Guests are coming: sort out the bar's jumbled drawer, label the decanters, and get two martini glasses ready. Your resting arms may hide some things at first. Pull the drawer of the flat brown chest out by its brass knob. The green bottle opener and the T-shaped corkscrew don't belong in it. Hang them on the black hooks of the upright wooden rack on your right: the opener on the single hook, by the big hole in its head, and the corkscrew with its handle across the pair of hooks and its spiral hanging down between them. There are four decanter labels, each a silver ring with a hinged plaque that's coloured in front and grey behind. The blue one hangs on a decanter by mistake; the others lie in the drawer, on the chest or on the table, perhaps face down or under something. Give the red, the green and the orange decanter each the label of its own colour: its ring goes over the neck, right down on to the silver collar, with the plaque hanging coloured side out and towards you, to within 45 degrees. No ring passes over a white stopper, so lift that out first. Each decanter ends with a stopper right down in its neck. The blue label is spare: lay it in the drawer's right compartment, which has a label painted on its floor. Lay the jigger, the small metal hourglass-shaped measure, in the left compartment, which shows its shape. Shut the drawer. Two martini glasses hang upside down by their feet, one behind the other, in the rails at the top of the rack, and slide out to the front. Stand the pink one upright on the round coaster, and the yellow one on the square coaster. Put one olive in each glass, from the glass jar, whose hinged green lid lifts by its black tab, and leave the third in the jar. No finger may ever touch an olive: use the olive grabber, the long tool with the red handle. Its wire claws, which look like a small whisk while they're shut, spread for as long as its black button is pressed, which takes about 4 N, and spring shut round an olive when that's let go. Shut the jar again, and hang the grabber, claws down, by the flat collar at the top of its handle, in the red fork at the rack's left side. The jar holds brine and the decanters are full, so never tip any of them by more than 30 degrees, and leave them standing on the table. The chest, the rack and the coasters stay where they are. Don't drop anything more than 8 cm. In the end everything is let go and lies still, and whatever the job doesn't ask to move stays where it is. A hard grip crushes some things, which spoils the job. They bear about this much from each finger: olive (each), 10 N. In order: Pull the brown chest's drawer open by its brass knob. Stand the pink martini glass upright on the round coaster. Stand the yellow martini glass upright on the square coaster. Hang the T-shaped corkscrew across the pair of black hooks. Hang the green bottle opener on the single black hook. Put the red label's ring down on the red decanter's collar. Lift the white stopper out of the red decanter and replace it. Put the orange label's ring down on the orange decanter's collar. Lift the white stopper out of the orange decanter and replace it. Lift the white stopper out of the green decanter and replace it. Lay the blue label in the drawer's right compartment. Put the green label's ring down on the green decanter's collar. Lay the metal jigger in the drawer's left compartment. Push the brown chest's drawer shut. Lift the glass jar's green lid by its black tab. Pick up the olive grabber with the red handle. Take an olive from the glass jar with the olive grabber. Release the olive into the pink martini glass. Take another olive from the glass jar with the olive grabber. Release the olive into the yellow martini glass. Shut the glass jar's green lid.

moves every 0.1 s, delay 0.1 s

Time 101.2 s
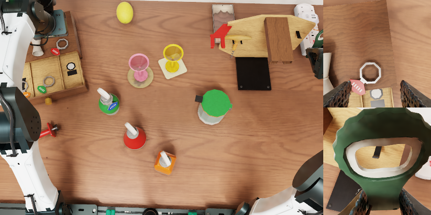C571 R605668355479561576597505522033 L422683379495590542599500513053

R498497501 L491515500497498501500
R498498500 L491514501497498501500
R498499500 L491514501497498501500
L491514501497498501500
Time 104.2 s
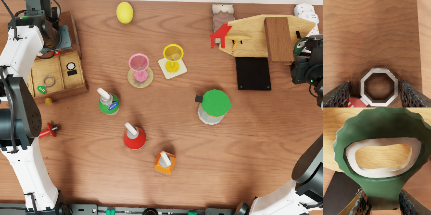C571 R599685360478555581597505523033 L419701378491591540598501519053

R502508503498502499490 L502501499
R503505502499502499490 L502501499
R504501502499503498490 L502501499
R504501502500502498490 L502501499
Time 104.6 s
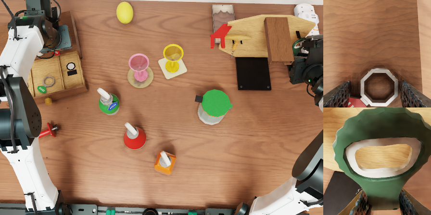C571 R599688361478556580597506523033 L419701378491591540598501519053

R504500502 L502501499
R504500502 L502501499
R503500502 L502501499
R503500502 L502501499
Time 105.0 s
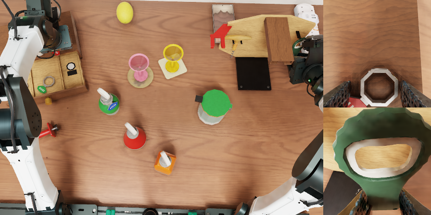C571 R599688361479556580597506522033 L419701378491591540598502519053

L502501499
hold
hold
hold
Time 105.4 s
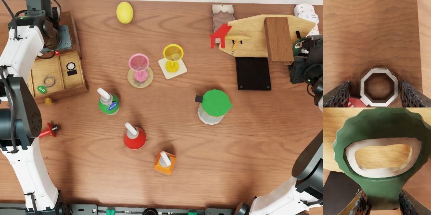C571 R600688361480557580598505521033 L419701378491591540598502519053

hold
R500499502 L501501499500500500460
R500499505 L501501499500500500460
R499500507 L500501499500500500465
R499501508 L500501499500500500465
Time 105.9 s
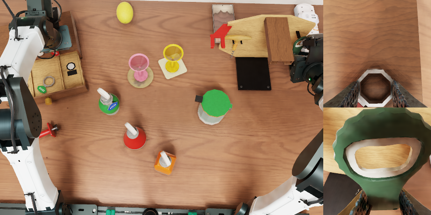C571 R600688362480556580598504521033 L419701378491591540598502519036

R499502508 L500501499500500500465
R500502508
R500503508 L500498501
R500503508 L499495503
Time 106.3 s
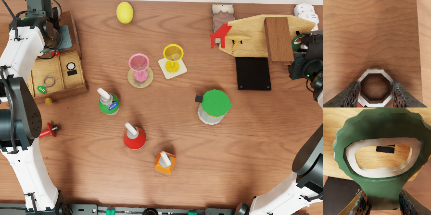C571 R600688365480556580598504521033 L419701378490591540598502519036

R500503508 L499488505
R500503508 L499480507
R500502506 L498473511503500500490
R500501503 L497468516506500500490
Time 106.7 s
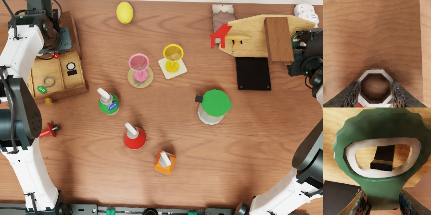C571 R600689368480556580598504521033 L419701375491593535598502519036

L497465518508500501490
L496466518508500501490
L496468516508500501490
L496470516508500501490
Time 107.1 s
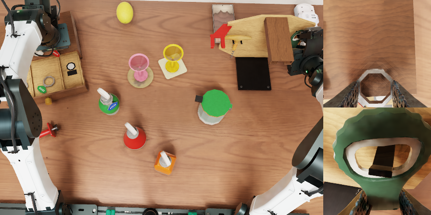C571 R600689368480556580598505521033 L420697375492594534598502519036

L496471515507500501490
L495469516508500501490
L495468517508500501490
L495471515508500501490
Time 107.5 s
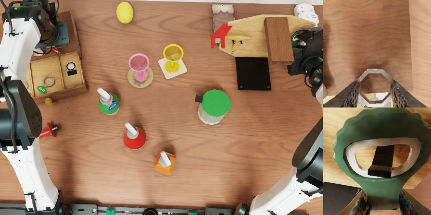C571 R600689368480556580598504521033 L420694376492594534598502519036

L495474515508500501490
L495477514507500501490
L495477514507500502490
L495477515508500502490
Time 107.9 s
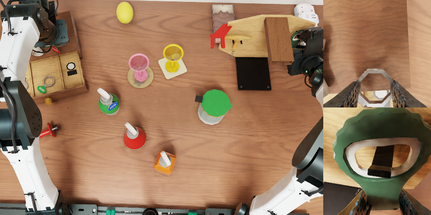C571 R600689368480556580598504521033 L420693376492594534598501519036

L495478515508500502490
L495478515507500501490
L495480513507500501490
L496487508505500501490
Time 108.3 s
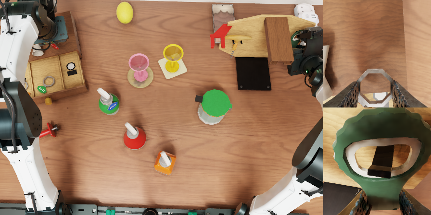C571 R600689368480556580598504521033 L420689378492592538598501519036

L496497502
L497498500
L498499500
hold
hold
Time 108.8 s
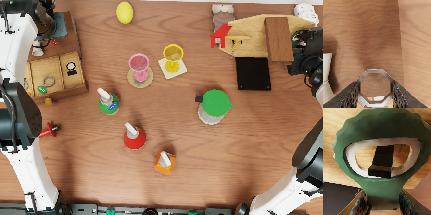C571 R600689368480556580598504521033 L420688380492591540598501519036

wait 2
R500500500500500500524
R500500500500501500524
R500500500500500500520
hold
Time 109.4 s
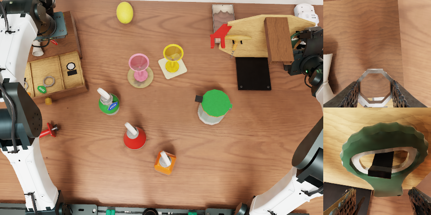C571 R600689368480556580598504521055 L420687380492591541598501518036

hold
hold
R504495491
R507489483
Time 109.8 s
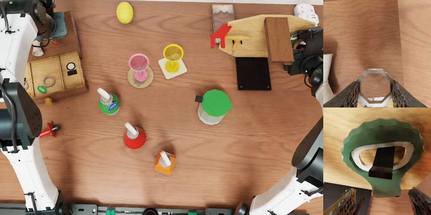C571 R600689368480556580598505521055 L420687380492591541598501518036

R508482471
R508472461
R498469455
R487473454503498499500
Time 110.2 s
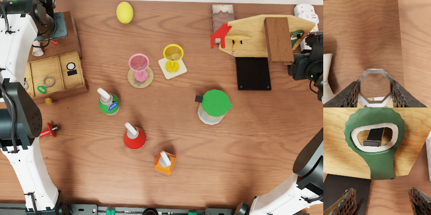C571 R602686361481558579598505519055 L420688380492591541598501518036

R479482456
R473488459 L500498500
R469491461 L500498500
R465492462
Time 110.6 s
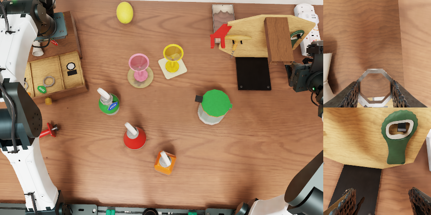C571 R596679350482556581598504520055 L420688380492591540598501518036

R473495471 L500498500
R470496474
R468500471498500502500
R462500467497501502500
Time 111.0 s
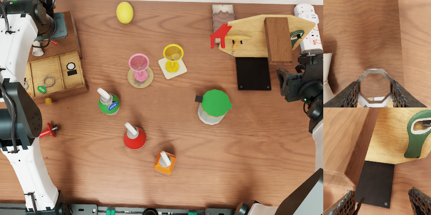C571 R587675342481555581598503521055 L420688380492591540598501518036

R473500474498501502500
R473501475498502501500
R471504472497502502500
R463503468497502502500
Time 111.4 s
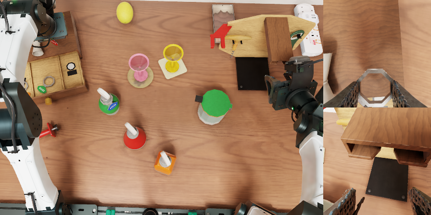C571 R577673336480555581597503522055 L420688380492591540598501518036

R475502476498503501500
R475505477496502501477
R473509474493502500477
R466508470493500499489
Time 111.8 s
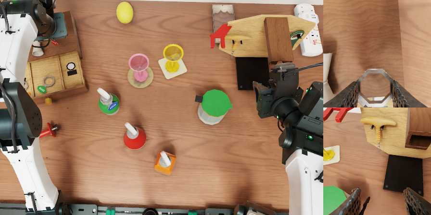C571 R566671330479555580597503524038 L420688380492591540598501518036

R477504478496501499500
R478506479494501497500
R474510476490499496500
R468507474489497494500
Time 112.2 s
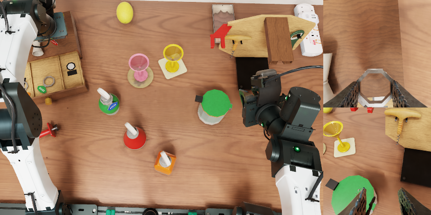C571 R556669324477559578596503526033 L420688380492591541598501518036

R481499484495499495500
R482491488497499494500
R477491486495498494500
R469490482494496493500
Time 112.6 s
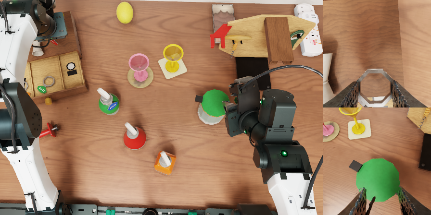C571 R545672317475569568594502533033 L420688380492591541598501518036

R480490489497499495500
R481493490496500495500
R477496487493499494500
R469495485492497493500
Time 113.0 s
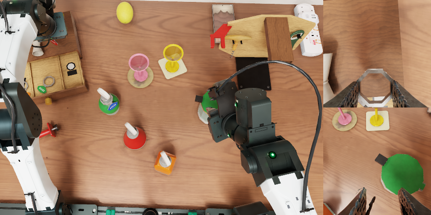C571 R532670312473576559591500542033 L420688380492591541598501518036

R480494491496500495500
R480494492496500495500
R477496489494499494500
R468495487493497494500
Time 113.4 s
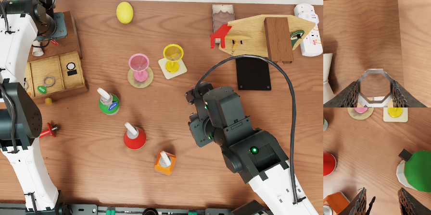C571 R523669308474582551588499547033 L420688380492591541598501518036

R478495492495499495500
R477495493495499495500
R474495491494498495500
R465496489493496494500
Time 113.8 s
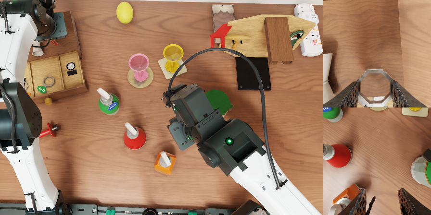C571 R511669303476589540584498554033 L420688380492591541598501518036

R476497492495498496500
R475497494495497496500
R473497493493496495500
R463497492492494495500
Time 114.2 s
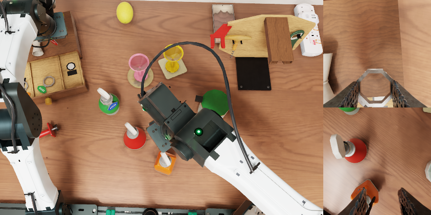C571 R500668300479593530580498560033 L420688380492591541598501518036

R473499493494496496500
R472500497494496497500
R472500500493495496500
R469503502493494496500
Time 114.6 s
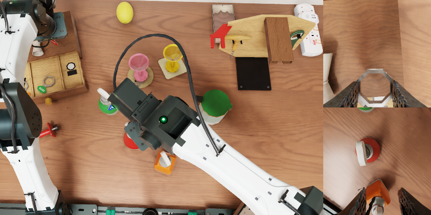C571 R489668300483596523576498565033 L420688380492591541598501518036

R476505500493495497500
R483507500495496499500
R489507501496497500500
R492509500497497499500
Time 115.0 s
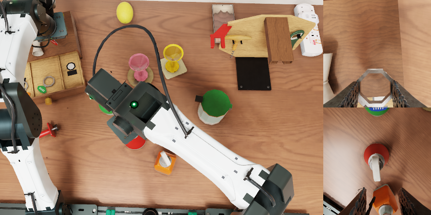C571 R481670302486598516574499567033 L420688380492591541598501518036

R494508500498497499500
R497507499498497500500
R498507498
R499508498
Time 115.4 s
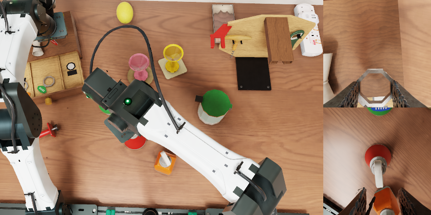C571 R480672303487598515573500568033 L420688380492591541598501518036

R501512496
R504515495498498498500
R506514494498498498500
R506511494498498498500
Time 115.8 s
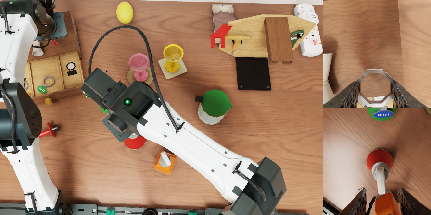C571 R478673304485598516573501568033 L420688380492591541598501518036

R506508494498498498500
R505506494498498498500
R505506494498498498500
R505506494498498498500
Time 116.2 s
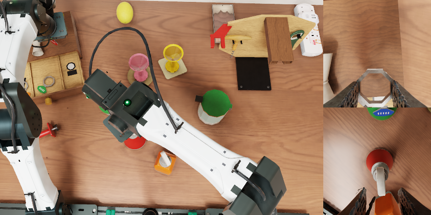C571 R478675303485598516573500568033 L420688380492591541598501518036

R504505495
R503502496
R501500497
R501498498
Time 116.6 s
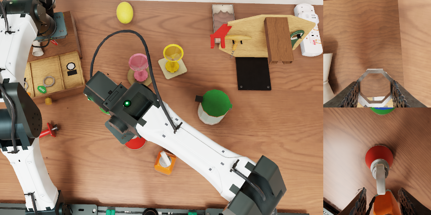C571 R479677302487598513572500569033 L420688380492591541598501518036

R501497499
R501497500
R501497500
R501497500
R501498500
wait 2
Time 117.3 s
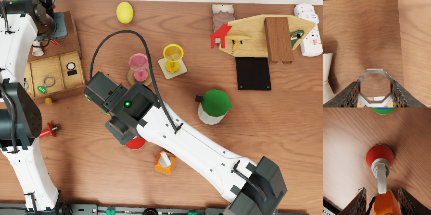C571 R479676302486598514572501570033 L420688380492591541598501518036

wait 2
R500506500500502500500
R500512500500503500500
R499517501500504500500
R498517502501504501500
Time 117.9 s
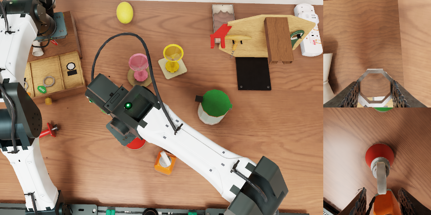C571 R480679302487598513572501569033 L420688380492591541598501518036

R498514502501503501500
R499510501
R498507502
R498506502
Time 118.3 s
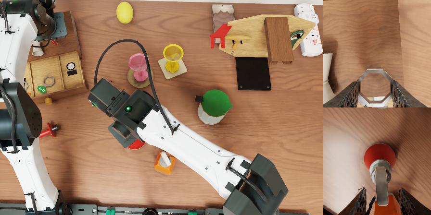C571 R480684301487598513573501568033 L420688380492591541598501518036

R497507502
R498507502
R498508502
R498505502
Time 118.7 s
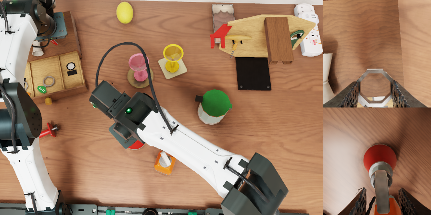C571 R480686301487598513573501568033 L420688380492591541598501518036

R498502502
R497500502
R497500502
R497500502
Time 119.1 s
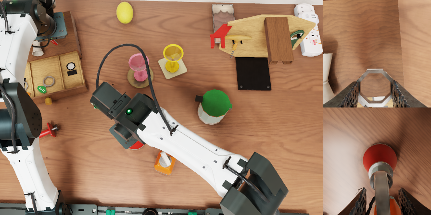C571 R480687301487598513573501568033 L420688380492591541598501518036

R498500501
hold
hold
hold
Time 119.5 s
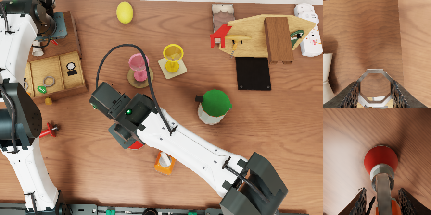C571 R479687302486598513574501567033 L420688380492591541598501518036

hold
R500501501500501499467
R500501501500501499467
R500501501501500499489
